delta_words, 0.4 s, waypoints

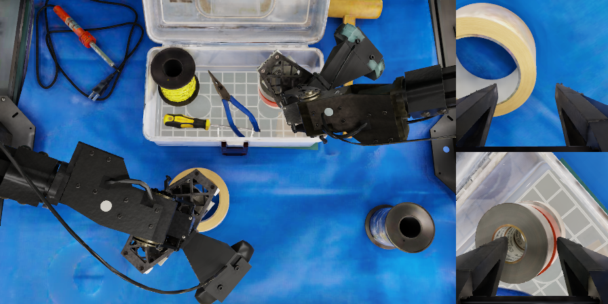R 115 606 249, 3 85 53, 71 35 -61, 39. L -79 589 14, -1 100 0, -65 -1 -76, 41. Camera 678, 0 98 21, 100 0 0

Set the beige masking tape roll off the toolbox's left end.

R right 21 up 42 away 15 tipnear 6 ccw 9 close 1 L left 2 down 38 away 1 tipaway 0 open 1
